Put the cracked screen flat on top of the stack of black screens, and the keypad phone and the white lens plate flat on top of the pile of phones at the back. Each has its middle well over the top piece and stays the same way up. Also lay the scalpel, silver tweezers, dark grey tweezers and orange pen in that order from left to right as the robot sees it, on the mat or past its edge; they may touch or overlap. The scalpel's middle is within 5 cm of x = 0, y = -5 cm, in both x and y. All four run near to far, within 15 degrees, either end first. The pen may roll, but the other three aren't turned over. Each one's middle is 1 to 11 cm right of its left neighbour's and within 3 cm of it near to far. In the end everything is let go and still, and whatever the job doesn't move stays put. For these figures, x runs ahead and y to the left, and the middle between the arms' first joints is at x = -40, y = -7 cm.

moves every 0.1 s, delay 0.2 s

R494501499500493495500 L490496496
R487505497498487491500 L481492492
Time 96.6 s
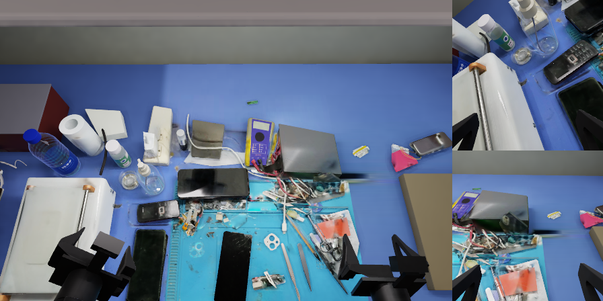C564 R570648274503535594600498497090e562638115 L443651273500563577584542466089e434641125

R486505497498483488500 L472490488
R488506496498484487500 L472491487e502495487
R488506496498484487500 L474491487e506496488
R486506496498483488500 L474490487
R487506496499483488500 L477491487
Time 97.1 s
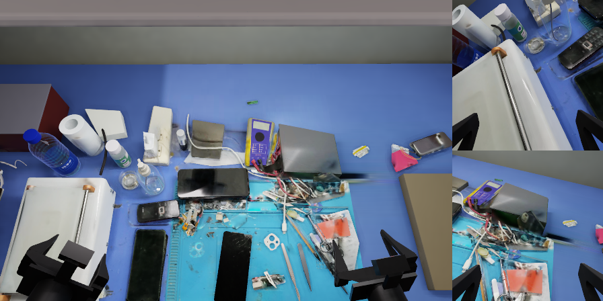C564 R564648273488537592597483520090e577636115 L431647269499564577583543466089e431638121

R488505497499483487500 L473491487
R487504498499484488500 L472490487e499496492
R488503498499484488500 L474490487e502497493
R488504498499484487500 L474490488
R488504498499483487500 L476491487
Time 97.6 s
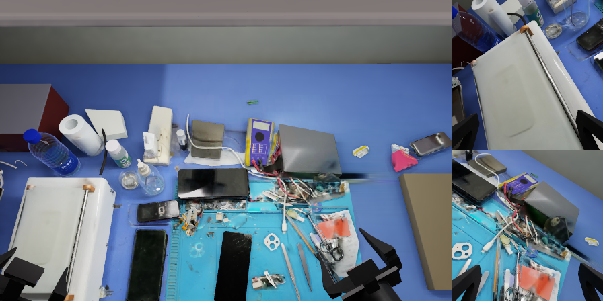C564 R555650271470544585582466547090e598632120 L417642263499564577584543465089e429636117

R489504499499483488500 L486495492
R490503499499484488500 L496498498
R489504499499484487500 L504500501e509504503
R490504499499484487500 L502500501e511504504
R491504500500484488500 L501499501
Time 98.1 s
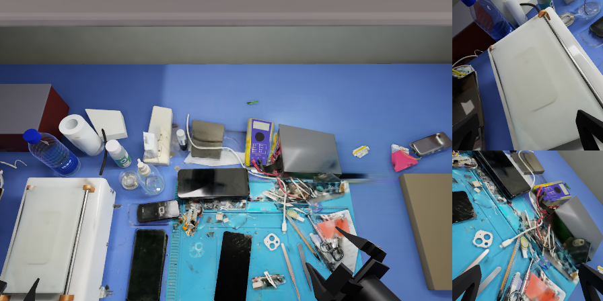C564 R547651269456553573557454568090e615627131 L409639258499564577584542465089e428634114

R492504501500484488500
R491504501499484488500
R491503501499484488500
R492502503500484488500 Le510504504
R492503502500484487500 Le512504505
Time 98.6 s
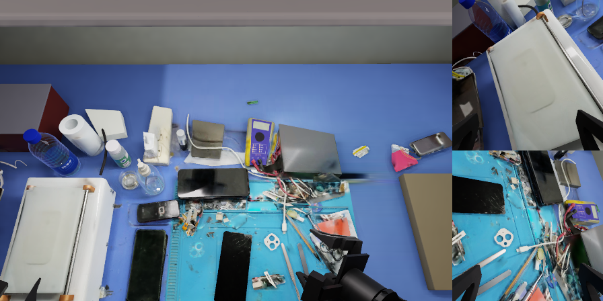C564 R539653267448564557525448582090e627622145 L409639258500564577584542465089e430635114

R491503502500485488500
R490502503501485488500
R490503503501485488500
R489504503500484489500
R489503504500485489500 Le509503504
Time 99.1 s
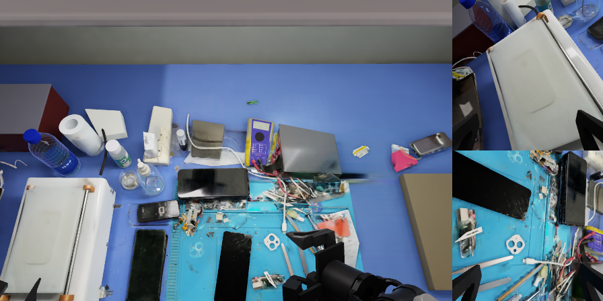C564 R532655265448575540489447584090e632619162 L409639258500564577584542466089e433636115

R489503504500485488500 Le510504504
R487502503500485489500
R486502503500485490500
R487503504500485489500
R487504503500484489500
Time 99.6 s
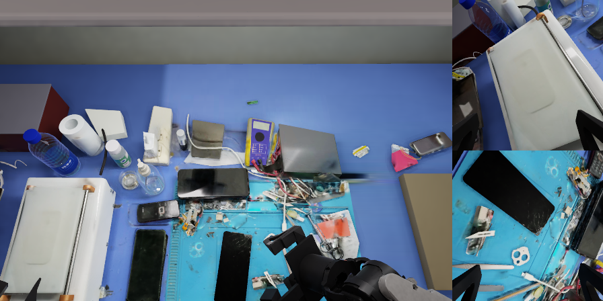C564 R526658264455586525455454577090e630619177 L409639259500564577584542465089e435637116

R486503503500484490500
R487503503500485489500 Le509503504
R487504503500485489500 Le510504505
R485504503500484490500
R486504503499485490500
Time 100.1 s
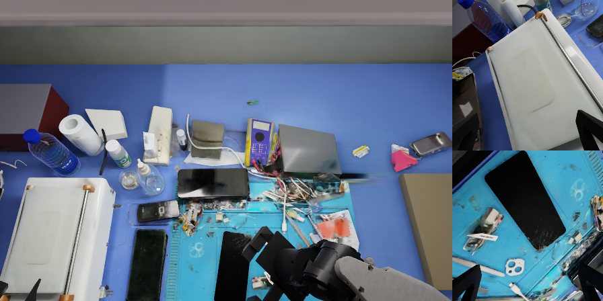C564 R519660262468594512427467560090e622621191 L409639258500564577584542465089e436637116

R486504502499485489500
R485504502500484489500
R485504502500484489500e483492534
R487505502500485489500e486488536 Le508503504
R490504504500484489500 Le508503504
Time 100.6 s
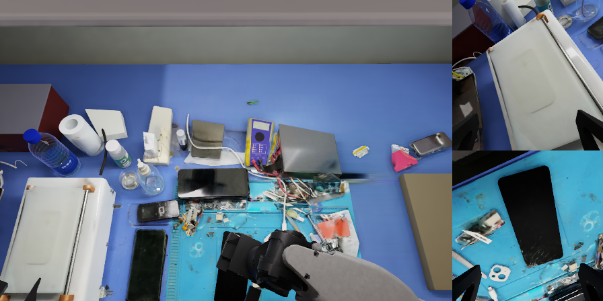C564 R512663261484599503408484537090e613622204 L409639258500564577584542465089e438638117

R492507507500488491500
R490511504500491494500e488490524
R494511500499495496500e497486521
R499510502
R503507510
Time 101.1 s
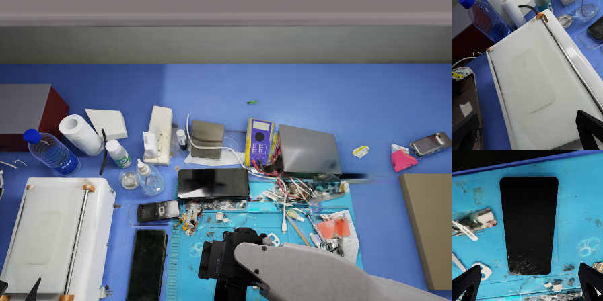C564 R506668260499600499401499515090e606618217 L409639258500564577584542465089e440638118

R503511505
R503513499e505490508 Le506502504
R502513498e506488510 Le506502504
R504508503
R505504511
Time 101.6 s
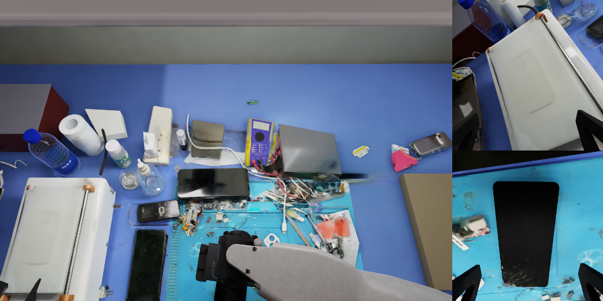C564 R505672260499600499401500513090e606615220 L409639258500564577584542465089e440639118

R504508504
R503508500e504494503
R503506499e504494504
R504502501
R504499506
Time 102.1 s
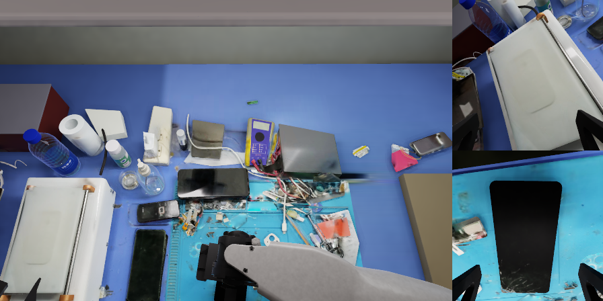C564 R505675260500600499401500513090e606613222 L409639259500564577584542465089e441639119

R504501503
R503503501
R503502500
R502502500
hold
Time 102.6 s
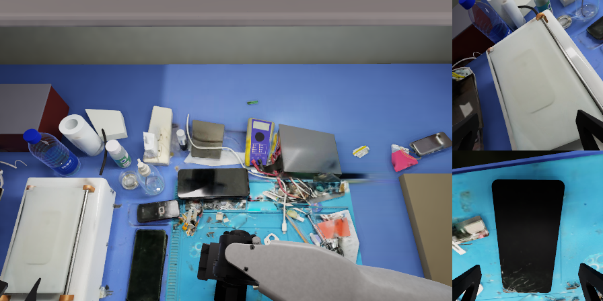C564 R506674261500600500401500514090e607612223 L409639259500564577584542465089e441639119

hold
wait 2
R500510501500501500500
R500521503500502501500
R500524503500502500500
R499523499
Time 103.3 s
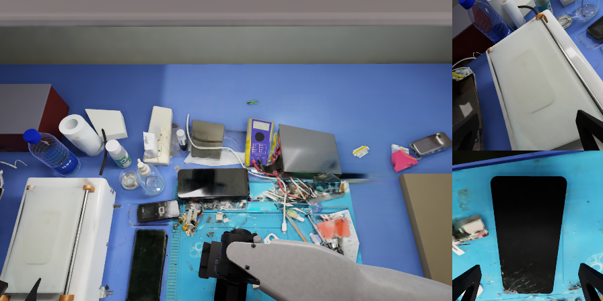C564 R506677263499600500401499515090e607612223 L409639258500564577584542465089e441639119

R496517498
R497512499
R498507499500500500469e499499502
R498507499500501501469e499499502
R497506500501500502482
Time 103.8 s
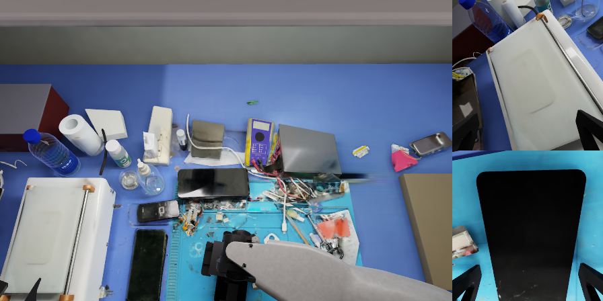C564 R507684263501600500401501517083e606614222 L409639259500564577584542465089e441639119

R497506499500500501490
R496506498500500501490
R497506498500500501490
R497497498
R497487498
R497478499
R498471499
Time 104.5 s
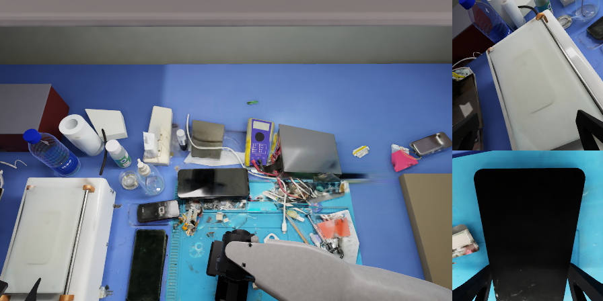C564 R507684263501600500402501518069e606613223 L409639259500564577584542465089e441639119

R499479504
R500490504
hold
R500500498
hold
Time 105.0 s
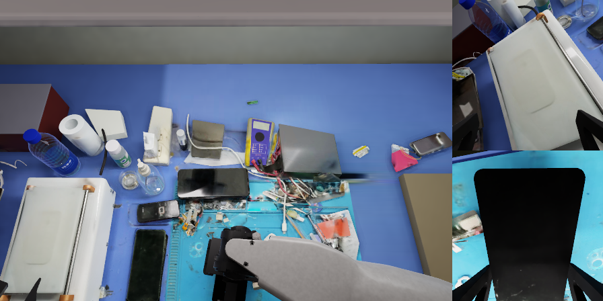C564 R506676264500600501402499517069e606611224 L409639259500564577584542465089e441639119

hold
R486500499500499500490
R473500500500498500490
R460499501500497501490
R454498500500496502490
R457497502501496501490e466498520
R460497503501496500490e467495521
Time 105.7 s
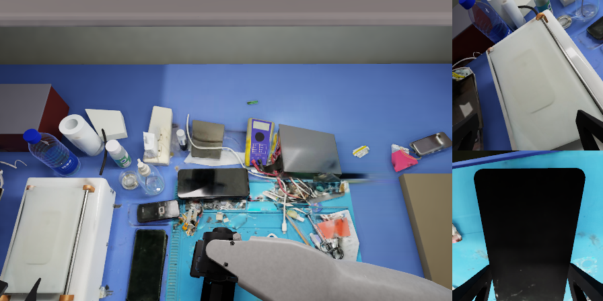C564 R497677263500600499401500515069e599613227 L409639259500564577584542465089e441639119

R459494506501497501490
R458493506501497502490
R458496503501497501490
R458498501501497500490e463495515
R459498501501496500490e463492516
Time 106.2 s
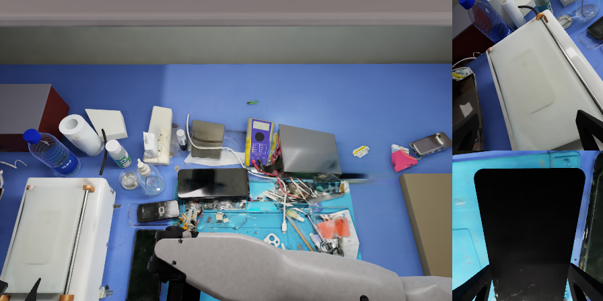C564 R479677264500600500401500510069e583613234 L409639259500564577584542465089e441639119

R459495503501496501490
R463495506501497502490
R469498503
R476499501500498501490
R485499500e487494506
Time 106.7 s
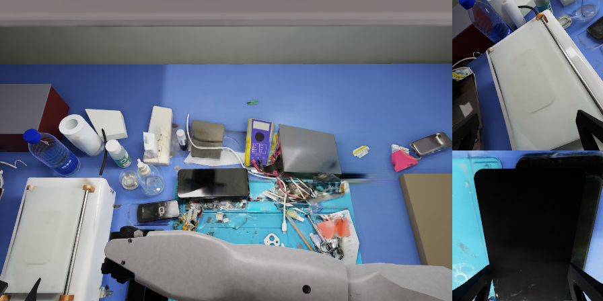C564 R462677264500600500400500506069e567612239 L409639259500564577584542465089e441639119

R492504500e493495505
R496506503
R497507504
R498507502
R497507500
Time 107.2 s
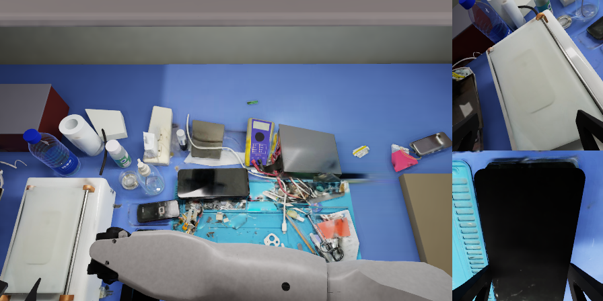C564 R457679264500600499400500504069e562611240 L409639259500564577584542465089e441639119

R495507499
R495507499
R496505499
R497503499500499500514
R497502500500499500513
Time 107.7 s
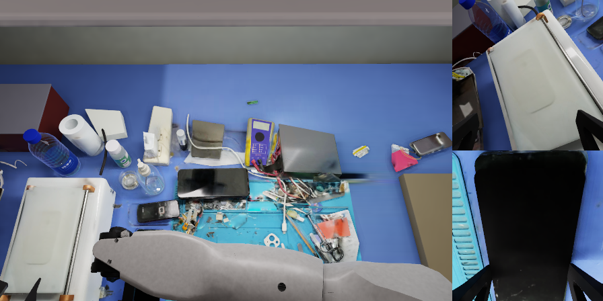C564 R457682265500600500400500505069e561612239 L409639259500564577584542465089e441639119

R498502499500500500510
R497500499e499504496
R497500499
R498500499
hold
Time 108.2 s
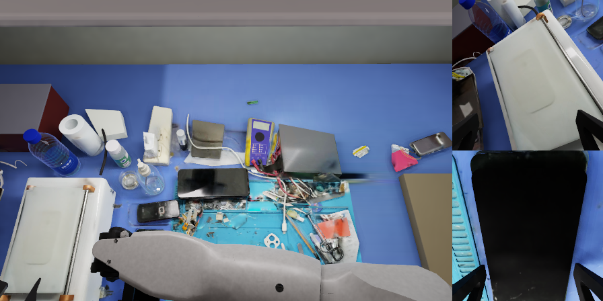C564 R456683264500600500400500505081e560612239 L409639259500564577584542465089e441639119

hold
hold
R501484501
R500469501
R499462504501500501479
R500463510501500501479
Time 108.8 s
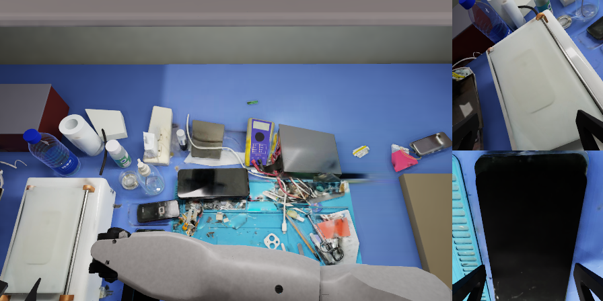C564 R456681264501600499400501504081e560612239 L409639259500564577584542465089e441639119

R504477512499508503489
R505489511497515505500e513493506
R506497511496518506500e515496503
R508499512496518505500
R506497516496519506500
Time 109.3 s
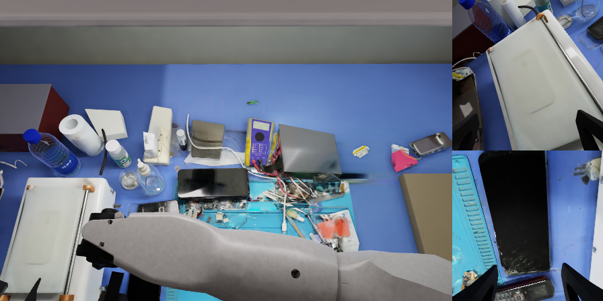C564 R456667268495600498402495517058e563608242 L409639259500564577584542465089e441639119

R505499514496519506500
R506503513496518506500
R506504512495518506500
R507503513495519506500
R507502515495519506500
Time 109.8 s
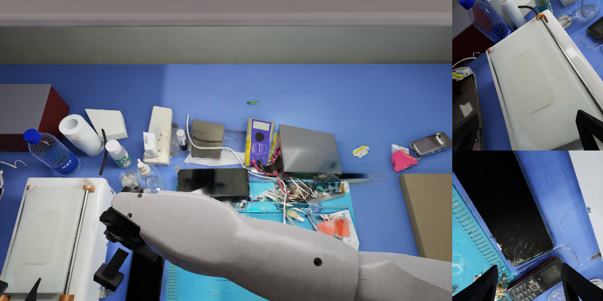C564 R457665275483598495413487547058e568611240 L409639259500564577584542465089e441639119

R507502514495518506500
R506503514496518506500
R506503513496519506500
R506502513495519506500
R506502513495518505500
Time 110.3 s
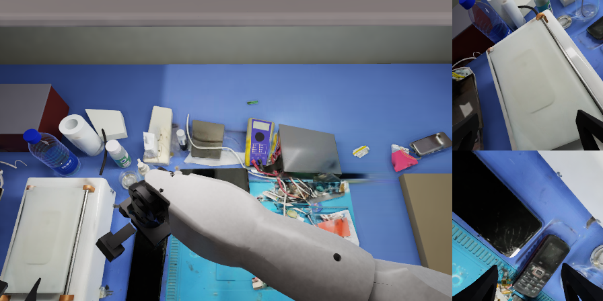C564 R459664283470595495435483574058e571615235 L409639259500564577584542465089e441639119

R506503514495518505500
R505503513496518506500
R505504511496519506500
R505507508495517505500
R504509506495515505500
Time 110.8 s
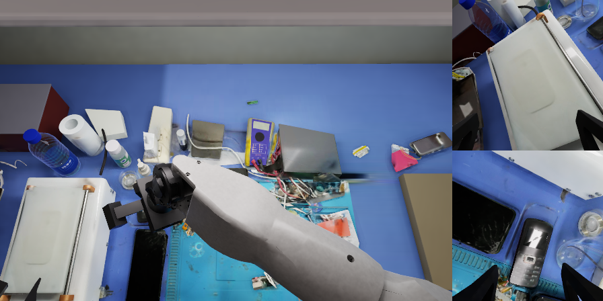C564 R461664291459591501464483592058e572620229 L409639259500564577584542465089e441639119

R502512504497510503500
R501514500499505501500
R499512497
R499509498499501501500
R500508501499502501500
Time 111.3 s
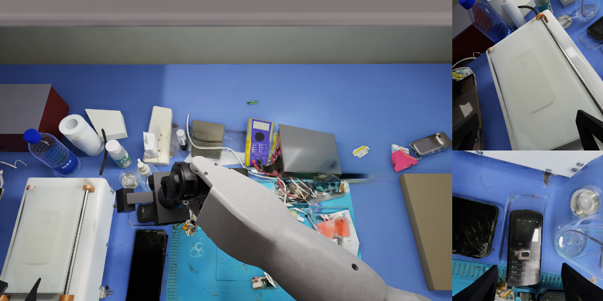C564 R463668294454589504483486598058e572625224 L409639259500564577584542465089e441639119

R500508501
R499508501500502501500
R499506500
R499503499
hold
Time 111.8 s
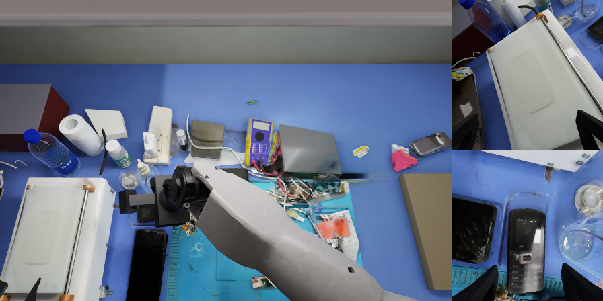C564 R463672294454589505485487598058e571626222 L409639259500564577584542465089e441639119

hold
hold
R499512501500503500500
R497524501500505500500
R498529497499503500500
R498526494
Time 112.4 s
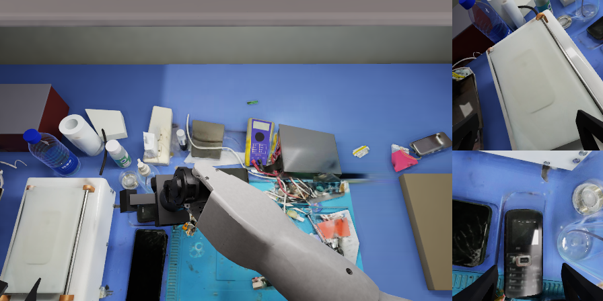C564 R462674296453588507488486598058e570627221 L409639259500564577584542465089e441639119

R500516498
R500509500
R500503501500500500477
R500502501500501500477
R501501501500500500488
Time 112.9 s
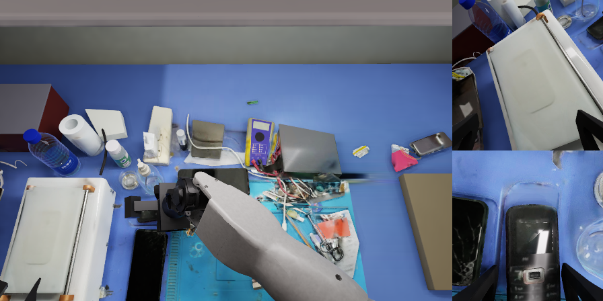C564 R462683294453588506490488599053e568630218 L409639259500564577584542465089e441639119

R500501500500500500489
R501501500500500500489
R501489499
R501476498
R500465497
R501459499
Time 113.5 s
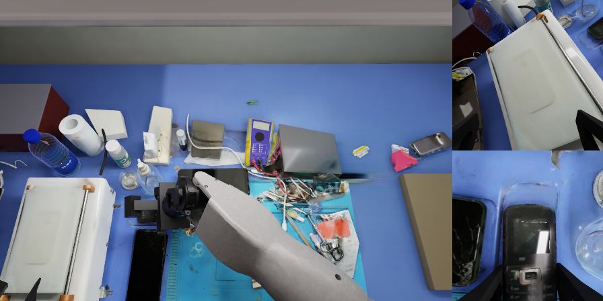C564 R462682294453588506490489599048e568630218 L409639259500564577584542465089e441639119

R501473502
R502489503e500500500
R502499501e498502497
R501502498
R498501496
